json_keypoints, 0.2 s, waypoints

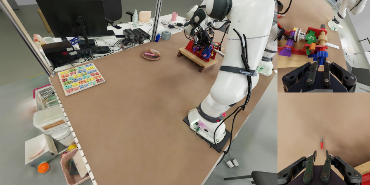R 575 -304 68, 9 -5 -99, -77 63 -11, 40. L 337 15 212, -54 -46 -71, -82 9 57, 20. Camera 4 1086 669, 47 -45 -76, -62 -78 7
{"right": {"points": [563.7, -298.0, 187.7, 597.9, -323.3, 71.7, 552.3, -285.5, 65.3]}, "left": {"points": [402.1, 69.6, 296.3, 320.6, 16.5, 223.2, 353.4, 13.1, 200.2]}}

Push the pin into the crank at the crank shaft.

{"right": {"points": [564.2, -299.0, 178.4, 597.9, -324.4, 62.2, 552.4, -286.7, 55.9]}, "left": {"points": [401.4, 67.5, 295.5, 327.9, 12.6, 217.4, 344.2, 11.0, 205.8]}}
